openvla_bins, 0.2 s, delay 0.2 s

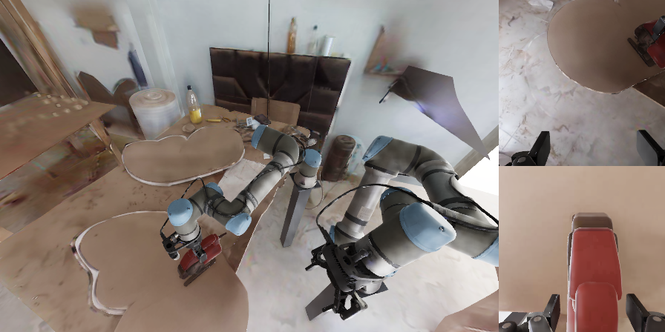R -219 365 810, -2 74 67, -66 -51 55, 70. L 171 318 498, -48 70 53, -23 -68 69, 88. Camera 1005, 0 -72 -70

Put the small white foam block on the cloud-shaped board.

128 116 117 127 128 128 222 128 128 128 128 128 128 255
